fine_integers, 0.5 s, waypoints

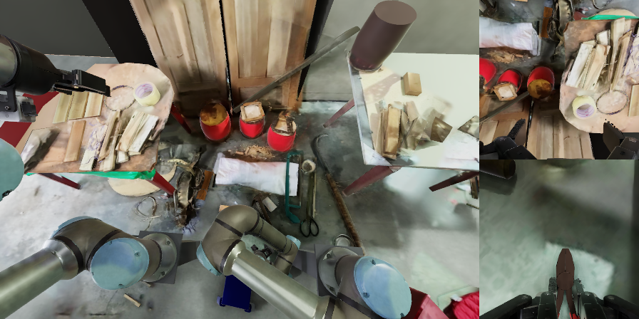R 2 -84 17, 9 -10 -99, -76 -65 0, 22. L 375 387 953, 47 3 -88, -2 100 2, 88. Camera 79 0 1292, 38 6 -92, 7 -100 -4
222,-8387,1681,28013,-12811,1931,2152,37511,38678,95277,-163,26563,352,8757

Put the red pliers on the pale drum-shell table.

1477,-7950,8923,27831,-13091,1917,10,37512,38678,95279,-163,26562,352,8760
